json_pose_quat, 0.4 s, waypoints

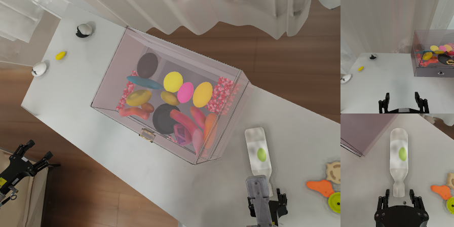R 168 -161 48, 46 10 -88, 21 -98 0, 54. L 252 442 249, 74 -29 -60, -37 -93 0, 69. Camera 300 -198 847, 10 38 -92, 5 -93 -37
{"right": {"position": [0.168, -0.161, 0.048], "rotation": [0.024, -0.965, -0.103, -0.239], "gripper": 0.054}, "left": {"position": [0.252, 0.442, 0.249], "rotation": [0.083, 0.879, -0.168, 0.438], "gripper": 0.069}}

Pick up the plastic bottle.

{"right": {"position": [0.180, -0.158, 0.028], "rotation": [0.025, -0.965, -0.104, -0.240], "gripper": 0.050}}
